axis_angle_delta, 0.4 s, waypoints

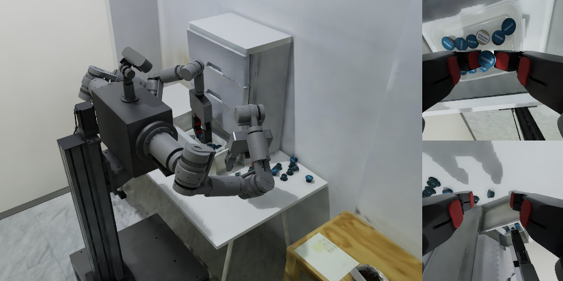R 470 -122 125, 16 40 -90, -90 44 3, 106. L 468 198 92, 6 2 -100, -22 -97 -3, 3. Camera -550 -1267 1316, 49 67 -56, 81 -59 0

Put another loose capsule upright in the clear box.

right position: 1.6 1.8 -1.7; rotation: -0.48 -0.26 0.84 45.6
left position: 0.3 -0.4 -0.5; rotation: -0.37 -0.92 0.15 0.6; gripper: 0.0
